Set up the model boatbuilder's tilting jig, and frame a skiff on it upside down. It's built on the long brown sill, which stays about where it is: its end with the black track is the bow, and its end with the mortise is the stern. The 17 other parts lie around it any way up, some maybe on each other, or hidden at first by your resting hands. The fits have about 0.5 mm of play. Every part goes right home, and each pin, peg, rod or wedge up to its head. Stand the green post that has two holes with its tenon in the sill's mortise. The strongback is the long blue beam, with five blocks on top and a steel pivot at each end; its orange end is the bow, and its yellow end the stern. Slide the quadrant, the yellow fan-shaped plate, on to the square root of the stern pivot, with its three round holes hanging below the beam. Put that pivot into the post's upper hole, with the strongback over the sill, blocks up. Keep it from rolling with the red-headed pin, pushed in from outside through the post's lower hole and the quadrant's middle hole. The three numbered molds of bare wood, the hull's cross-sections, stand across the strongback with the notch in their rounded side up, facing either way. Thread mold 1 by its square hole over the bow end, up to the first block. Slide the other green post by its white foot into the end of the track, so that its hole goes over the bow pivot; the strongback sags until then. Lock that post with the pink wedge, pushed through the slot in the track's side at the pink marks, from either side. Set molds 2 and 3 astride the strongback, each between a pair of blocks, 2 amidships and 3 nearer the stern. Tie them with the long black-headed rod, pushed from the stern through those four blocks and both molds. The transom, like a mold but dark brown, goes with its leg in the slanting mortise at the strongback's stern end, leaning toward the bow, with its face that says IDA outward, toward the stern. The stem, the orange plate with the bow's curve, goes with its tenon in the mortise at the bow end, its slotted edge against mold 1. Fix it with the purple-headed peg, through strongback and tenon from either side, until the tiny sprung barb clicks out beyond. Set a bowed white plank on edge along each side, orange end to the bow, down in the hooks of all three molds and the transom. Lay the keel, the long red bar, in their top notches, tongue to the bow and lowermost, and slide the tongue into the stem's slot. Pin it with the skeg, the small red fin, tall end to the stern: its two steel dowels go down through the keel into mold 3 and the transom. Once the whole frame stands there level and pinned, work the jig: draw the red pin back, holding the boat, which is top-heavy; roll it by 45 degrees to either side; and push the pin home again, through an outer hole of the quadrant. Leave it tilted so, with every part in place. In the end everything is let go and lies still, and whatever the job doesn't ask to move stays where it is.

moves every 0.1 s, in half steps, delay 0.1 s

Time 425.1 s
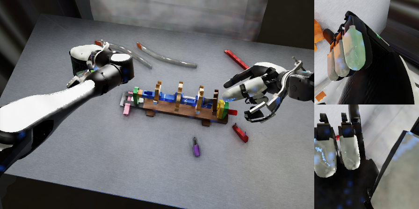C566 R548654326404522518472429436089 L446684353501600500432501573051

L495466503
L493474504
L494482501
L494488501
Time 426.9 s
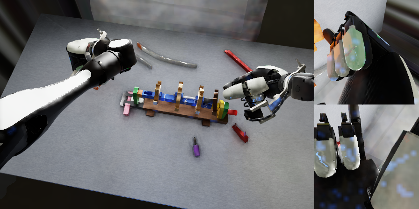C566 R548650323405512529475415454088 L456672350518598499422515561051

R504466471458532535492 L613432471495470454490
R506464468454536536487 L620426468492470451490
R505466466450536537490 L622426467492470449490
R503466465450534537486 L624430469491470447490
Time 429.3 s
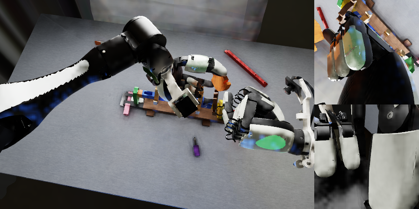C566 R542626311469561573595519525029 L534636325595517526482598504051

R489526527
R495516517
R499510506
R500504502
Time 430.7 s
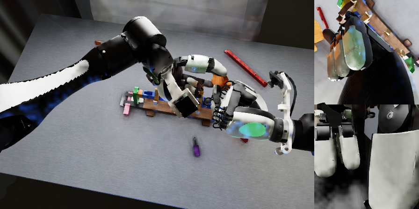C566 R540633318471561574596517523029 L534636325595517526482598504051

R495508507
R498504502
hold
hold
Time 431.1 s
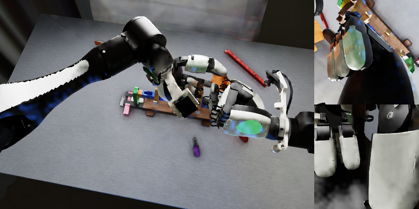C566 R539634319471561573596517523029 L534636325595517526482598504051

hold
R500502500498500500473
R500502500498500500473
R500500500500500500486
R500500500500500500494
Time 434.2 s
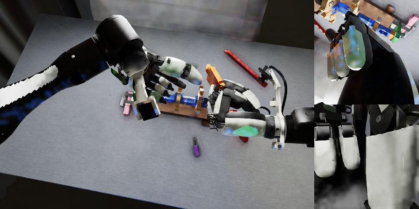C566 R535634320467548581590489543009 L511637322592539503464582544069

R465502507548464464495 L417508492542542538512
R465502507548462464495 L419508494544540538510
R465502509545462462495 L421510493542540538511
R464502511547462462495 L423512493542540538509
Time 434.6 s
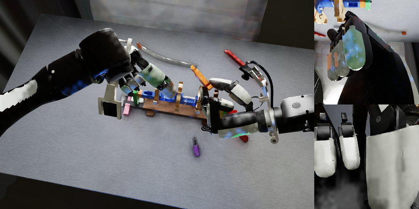C566 R529635320457533584571456554009 L497639321578562493462556573076

R464500511548460464495 L423512493540540539511
R463500509546460464495 L423514491541542541510
R464500511546460464495 L423514491539542543512
R462500512548460464495 L423512491539542543510
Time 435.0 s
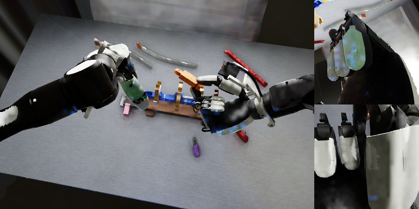C566 R522636322440519578540423550009 L482641320554584495477521595083

R462500512545460462495 L425512491537540542509
R462500512545458462495 L425510491535538542507
R462498514545458462495 L431508489528534539506
R464500513544458463495 L437506490524532538505
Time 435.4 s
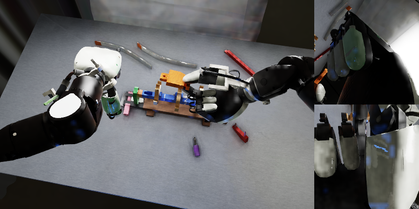C566 R515636324423515562504404528009 L469642319527596506502493600088

R462500514544458463495 L447504492518526531500
R462500514544458463495 L454504493516522527500
R462498514543458461495 L462502495513516522500
R462498514543458461495 L470502494507512517500
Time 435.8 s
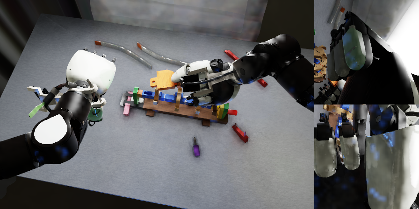C566 R509637326411523540470405490009 L460642318509598515522483596088

R462500514541456461495 L483500495504506509500
R464502513541456461495 L491500498
R462502514541456461495 L496500501
R464502513541456459495
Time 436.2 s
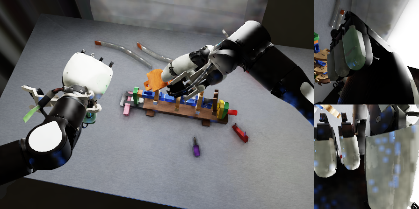C566 R504638329411538524455421458009 L459642318507598516525482595088

R463504509539454460495
R463508509539454460495
R467510509538454458495
R469514506536454458495
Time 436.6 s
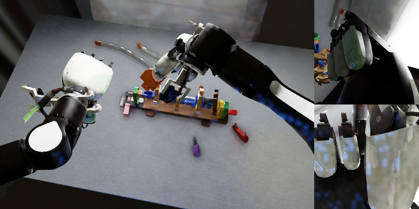C566 R499640332420560510454451426009 L459642318506598516525482595088

R471518506534456458495
R474524503533458459495
R478524502527462464495
R482524500524466467495
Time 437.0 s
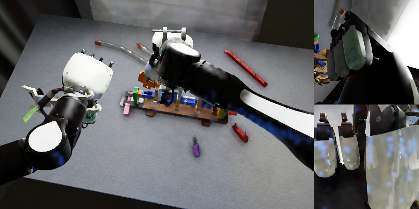C566 R495644333441580505471485405009 L459642318506598516525482595088

R487526498517474474495
R491528498513480481495
R495532497506490491495
R497536496
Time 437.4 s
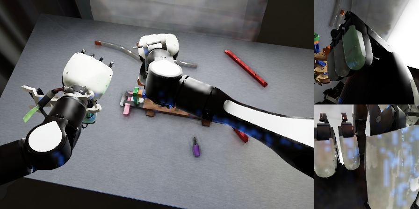C566 R494649333449586505481495402009 L459642318506598516525482595088

R500524498
R500510498
hold
hold
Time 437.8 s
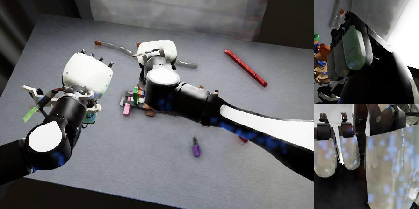C566 R494652332450586504481494402009 L459642318506598516525482595088

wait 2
R500504500502502498495
R498508500504504497495
R498508498
R499510496
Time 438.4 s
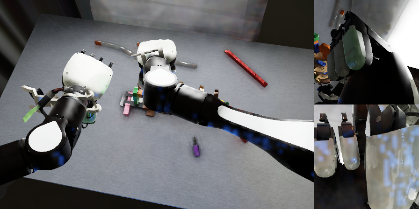C566 R493652333450587507479496402009 L459642318506598516525482595088

R500508498
R500506500
R500508498
R500508498
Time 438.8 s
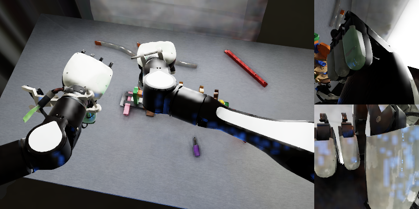C566 R493653333451587507479496402009 L459642318506598516525482595088

R500510498
R500514498
R500512498
R499512496
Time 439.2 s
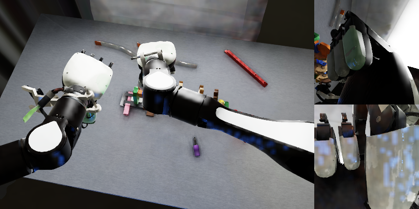C566 R493653333451587508479497402009 L459642318506598516525482595089

R499512496
R501512496
R501512496
R501512496
R501512496
R501510496
hold
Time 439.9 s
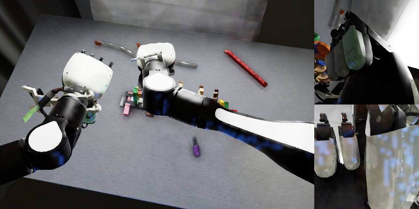C566 R493655333450587507480496402009 L459642318506598516525482595089

R500494502
R500494502
R500496502
R500494502
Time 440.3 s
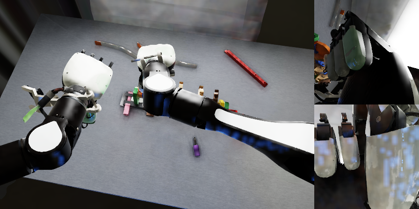C566 R493656333451587507479496402009 L459642318506598516525482595089

R500496502
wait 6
R500504500502500500495
R502508500
R502510498504498499495
R500512498506498499495
R500512498
R502512498506498499495
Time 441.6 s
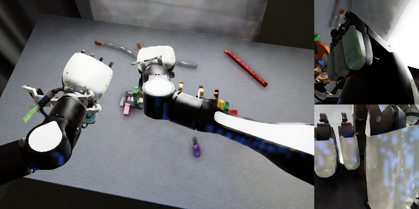C566 R493657332451587509480499402009 L459642318506598516525482595089

R502508500
R502506500
hold
R500504498
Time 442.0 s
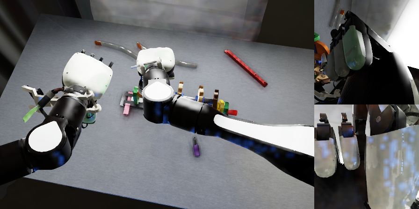C566 R493657332451587511480501402009 L459642318506598516525482595089

R500504498
R500504498
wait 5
R502502500498500500516
R502502500498500500516
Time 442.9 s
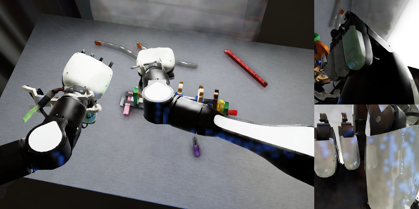C566 R493657332451586511481501402009 L459642318506598516525482595089

R500502500500500500512
R498494502500500500507
R496490503502500500505
R496492503502500502505
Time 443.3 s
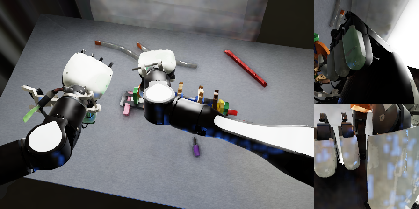C566 R494659332452587510480500402015 L459642318506598516525482595089

R496494503
R498496502
hold
hold
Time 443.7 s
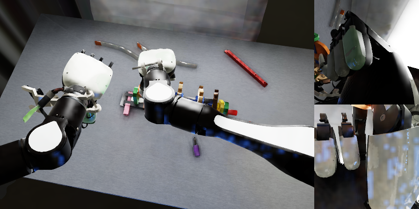C566 R494658332451587510480500402016 L459642318506598516525482595089

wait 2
R504480499
R510460498
R524448485509490494506
R539450472518478486506
R549494441520462476508
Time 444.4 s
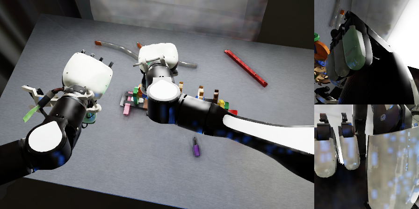C566 R497649330455588512488508401017 L459642318506598516525482595089

R553532420520450467508
R546566413508444460509
R539572419502442457508
R532562434498440460508
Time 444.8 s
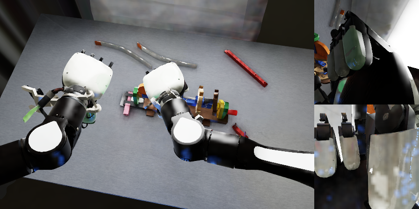C566 R507659314480598507534514407022 L459642318506598516525482595089

R531554439494440460507
R534546448495440464508
R537540450496438468507
R541534451499438474508
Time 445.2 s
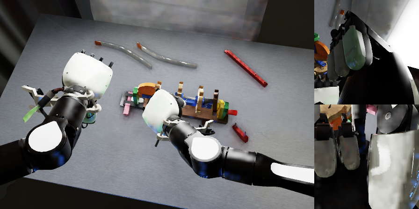C566 R513667305505600504573499432026 L459642318506598516525482595089

R543528451500438480507
R547522452505438487507
R549520451509442494506
R552516455516442497505
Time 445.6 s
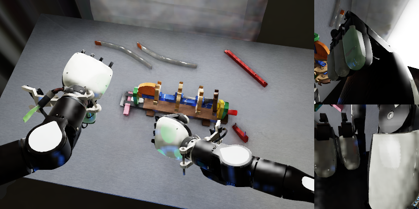C566 R520671298511598513594494465029 L459642318506598516525482595089

R551514459520444500505
R543520459508462511505
R540522467512466508500
R529530484511474506500
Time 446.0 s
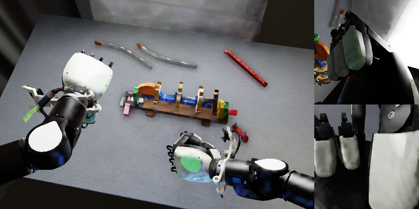C566 R527673291500594533600499503030 L459642318506598516525482595089

R520540490505484505500
R510544498502492502500
R504544501
R500526500
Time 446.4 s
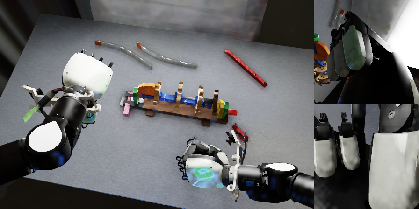C566 R529680291497594535600500508030 L459642318506598516525482595089

R500512498
R500504498
hold
R502504498
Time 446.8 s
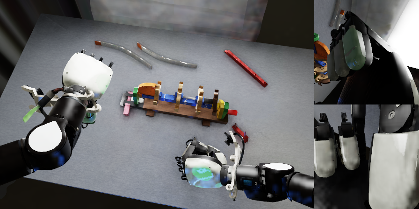C566 R529681291497594535600500508030 L459642318506598516525482595089

R502504498
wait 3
R500510502
R500522502498500500500
R500526500
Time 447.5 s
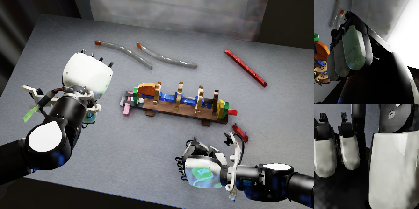C566 R530684291497594534600500508030 L459642318506598516525482595089

R500524502
R498518502
R500514502
R500508502
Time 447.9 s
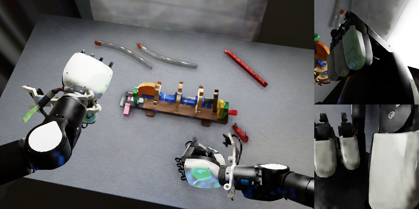C566 R529686291497594534600500509030 L459642318506598516525482595089

R500506500
R500506500
R500506500
R500506500
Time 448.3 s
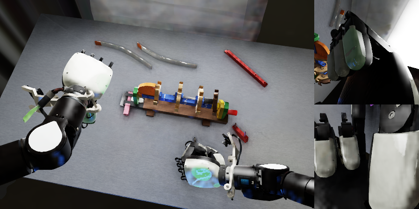C566 R529686292496594535600501509030 L459642318506598516525482595089

R502506500
R502506500
R502506498
R502504498
R502504500
R502506498
R502504498
R500504498
R502504500
R502504500
R500504500498500498468
R502504500498500498468
R497502496500500500482
R493500495500500502489
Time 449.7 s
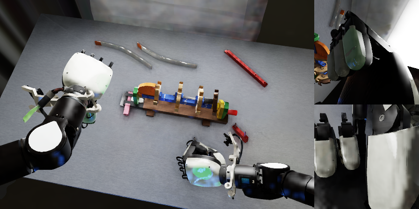C566 R530687292498594535600499508015 L459642318506598516525482595089

R495500495498500502489
R495500497498500500489
R495496497
R496492499
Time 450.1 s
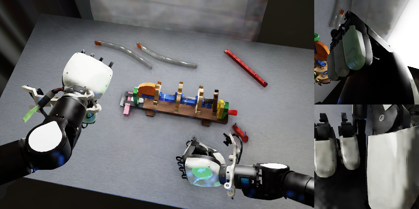C566 R530687292498594534600499507015 L459642318506598516525482595089

R495482497
R498474498
R500466502
R505460507506498501490
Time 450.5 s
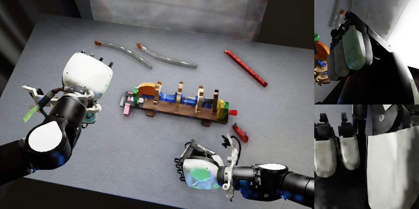C566 R529685290498595531600500508015 L459642318506598516525482595089

R506466509506498501490
R504472507506500501490
R502480508
R501484506
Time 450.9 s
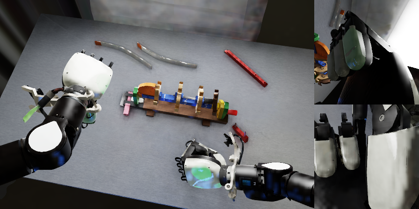C566 R529682290498595532600499508015 L459642318506598516525482595089

R504488507
R504488507
R504488507
R504488507
R501492506
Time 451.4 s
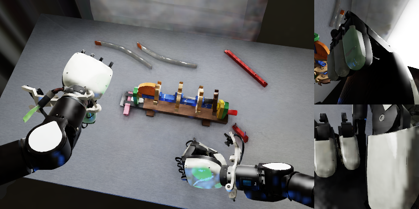C566 R530681291498594533600499508015 L459642318506598516525482595089

R499494504
hold
hold
hold
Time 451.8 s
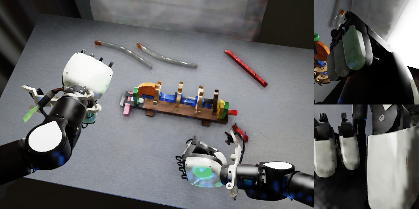C566 R530681291498594534600500508015 L459642318506598516525482595089

hold
L507506484496500499500
L514514471492500500500
L527522452485502499500
L535526440484502499500
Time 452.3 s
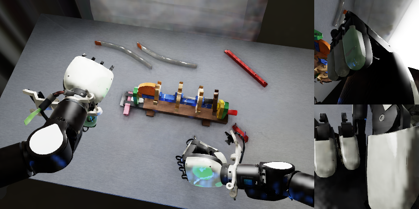C566 R530681291498594534600500508015 L460644314506599512524487596089

L547532421477504496500
L553536408475504497500
L556536401473504495500
L555538399473506497500
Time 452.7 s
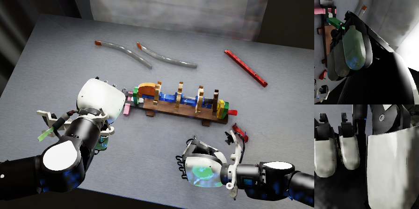C566 R530680291498594534600500508015 L470652295510599493524505597089

R495498505500504498490 L555538397473508495500
R488496511499510496490 L554536395471508496500
R477494517498516492490 L551534398473508497500
R469492518496520491490 L548534403475508497500
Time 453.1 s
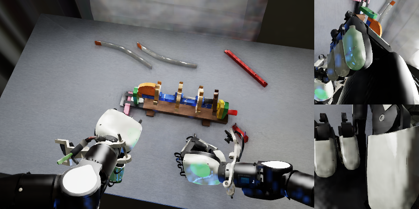C566 R528680294505594534600495499015 L479659276513596474527522594089

R460486524494524489490 L543530410477508496500
R456484527493528487490 L536526417479508496500
R451480532494526483490 L531522431483508497500
R449484531489528484490 L525518440485506499500
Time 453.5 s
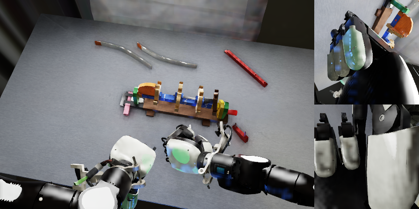C566 R522677300519594528597486482015 L485663264515591462530532590089

R440480538488524482490 L519514453487504498500
R432476546487520478490 L517512462489504498500
R423482542480516471490 L508506478
R413486536478506464490 L502502489
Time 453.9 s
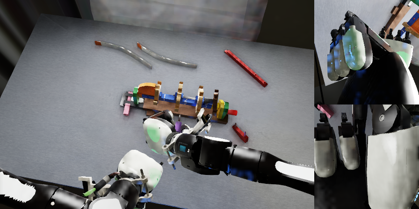C566 R511673308537592514590469470015 L488666257516588456532538587089

R410494518479494455490
R413498505480486449490
R425502493483482446490
R435500491487482445490
